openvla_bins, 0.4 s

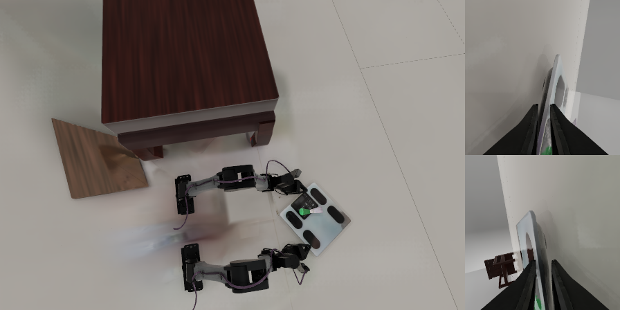R 364 447 1079, 88 -14 45, -37 39 84, 16. L 375 184 1163, 91 25 33, 38 -21 -90, 12. Camera 1185, 0 -30 -95

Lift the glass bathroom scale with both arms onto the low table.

128 128 128 128 127 128 0 128 127 129 128 128 128 0
